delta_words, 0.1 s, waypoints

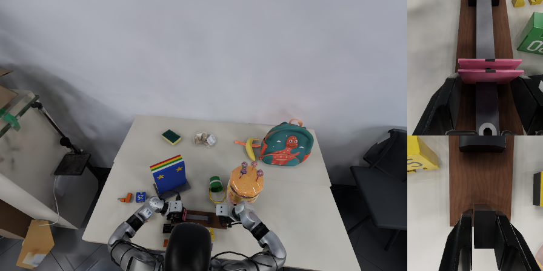R 122 999 323, -42 90 4, 9 0 100, 14. L -69 1004 342, 77 64 -8, -10 0 -99, 45. Camera 1030, 2 77 64, 100 -3 0

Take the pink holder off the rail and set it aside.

R right 1 tipnear 1 close 14 L left 45 down 1 away 4 tipnear 1 ccw 1 close 5
